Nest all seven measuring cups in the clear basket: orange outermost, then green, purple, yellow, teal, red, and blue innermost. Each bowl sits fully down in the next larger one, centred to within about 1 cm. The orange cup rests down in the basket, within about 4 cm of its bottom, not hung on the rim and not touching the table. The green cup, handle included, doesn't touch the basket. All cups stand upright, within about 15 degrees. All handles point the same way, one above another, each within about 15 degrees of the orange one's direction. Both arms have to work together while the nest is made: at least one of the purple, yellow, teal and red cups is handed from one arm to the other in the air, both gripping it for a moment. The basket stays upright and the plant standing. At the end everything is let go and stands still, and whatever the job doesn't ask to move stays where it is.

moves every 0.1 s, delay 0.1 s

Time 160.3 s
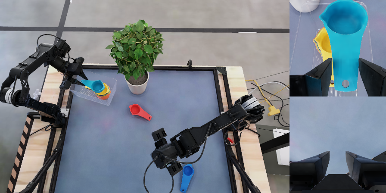C564 R516725288459591504542523412030 L424725378560578481471499404033

L503531510
L501534504
L500527501
L500519500
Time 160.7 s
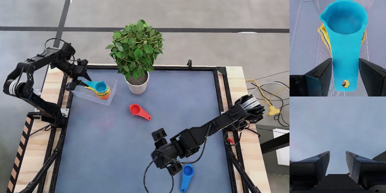C564 R516725288459591504542523412030 L425738382559579482473499404033

L500511500
L500507500
L500503501500500500514
L500502500500500500511
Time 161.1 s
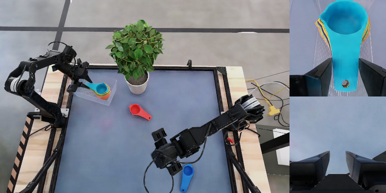C564 R516725288459591504542523412030 L425741382559579482473498404033

L500501500500501500509
hold
hold
hold
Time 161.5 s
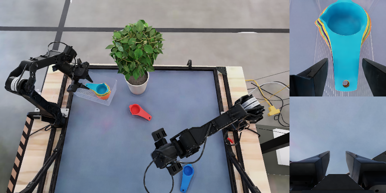C564 R516725288459591504542523412030 L425741382559579482472499404043

hold
L500489499500500500507
L500478500500500500507
L504470496499496502505
L508468493498492504500
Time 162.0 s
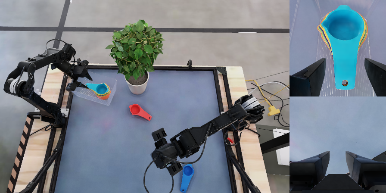C564 R516725288459591504542523412030 L425736382559579482472499404049

L516476486496485507500
L522483481495479510500
L525491477494475510500
L526494477494474509500
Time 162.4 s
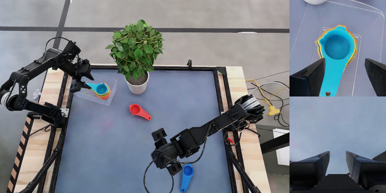C564 R516725288459591504542523412030 L434726374552585491499490400049

L526497477494474507500
L526497476494473506500
L527497476494472504500
L527498476494472503500
